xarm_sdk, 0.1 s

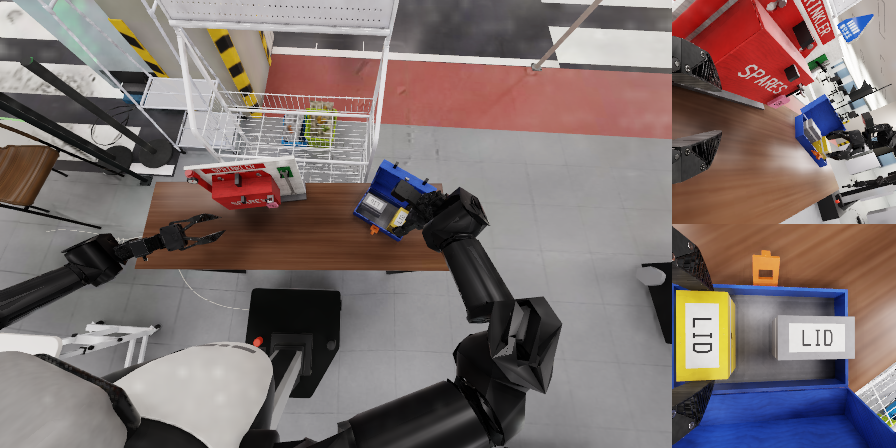R 463 -485 91, 13 21 -97, 85 -52 0, 83. L 416 149 149, 39 -88 -26, -87 -26 -41, 43. Camera 240 -253 854, 26 0 -97, 2 -100 0
right.set_servo_cartesian([462.7, -484.8, 91.5, 180.0, -14.4, 58.4])
right.set_gripper_position(719)
left.set_servo_cartesian([415.7, 149.4, 148.9, -122.1, -60.7, -127.6])
left.set_gripper_position(372)

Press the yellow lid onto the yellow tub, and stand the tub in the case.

right.set_servo_cartesian([462.8, -484.9, 91.4, 179.6, -14.6, 58.4])
right.set_gripper_position(833)
left.set_servo_cartesian([415.9, 149.6, 149.0, -122.1, -60.8, -127.6])
left.set_gripper_position(373)
